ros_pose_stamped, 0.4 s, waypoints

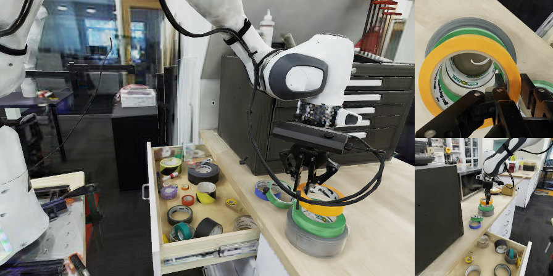R 628 -211 125, 0 0 -100, -42 91 0, 18. Camera 186 -539 439, 43 83 -36, 89 -45 4
pose: {position: {x: 0.6276, y: -0.2110, z: 0.1249}, orientation: {x: 0.214, y: -0.977, z: 0.000, w: 0.002}}
gripper: {position: 0.0180}

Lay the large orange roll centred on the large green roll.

pose: {position: {x: 0.6321, y: -0.2140, z: 0.1223}, orientation: {x: 0.216, y: -0.976, z: -0.002, w: 0.001}}
gripper: {position: 0.0000}
